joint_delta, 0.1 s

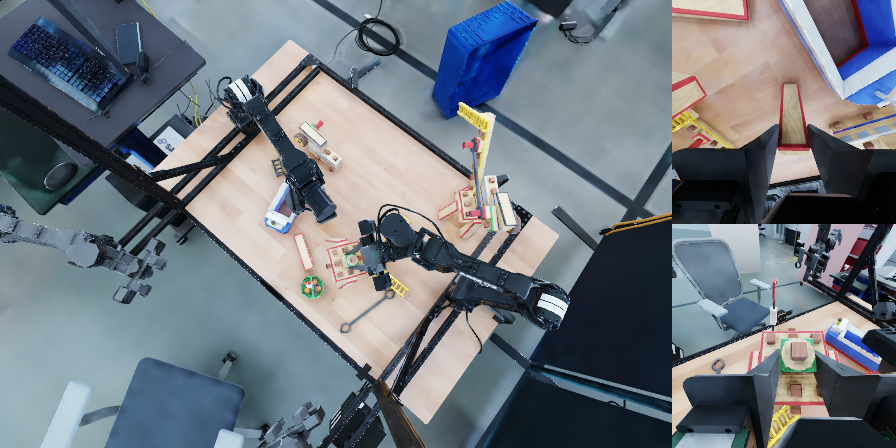R joints 12 69 42 -10 -34 -33, -150 -141 195, -66 55 -52, 57 81 13, 31. L joints -12 115 96 -66 -15 104, -44 59 114, 23 -10 -97, 43 90 1, 31. Camera -271 -193 1109, 18 16 -97, 65 -76 0

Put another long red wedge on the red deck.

R470483560401563520469 L500498497505499500469
